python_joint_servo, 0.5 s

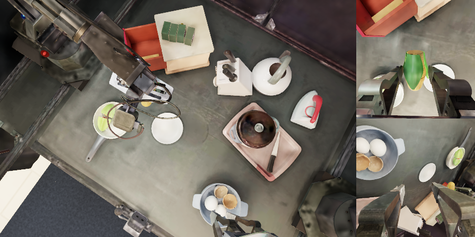R joints 40 -17 38 -31 45 -48, -161 -151 186, 0 57 -82, -27 79 55, 41. L joints -4 -2 30 8 65 72, 11 167 110, 9 2 -100, 21 -98 0, 43. Camera -101 1 726, 14 9 -99, 53 -84 0
right.servo_j([0.703, -0.294, 0.657, -0.543, 0.779, -0.831])
right.gripper.move(0.041)
left.servo_j([-0.067, -0.035, 0.530, 0.134, 1.139, 1.250])
left.gripper.move(0.043)

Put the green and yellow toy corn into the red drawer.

right.gripper.move(0.042)
left.servo_j([-0.071, -0.080, 0.450, 0.128, 1.242, 1.269])
left.gripper.move(0.022)
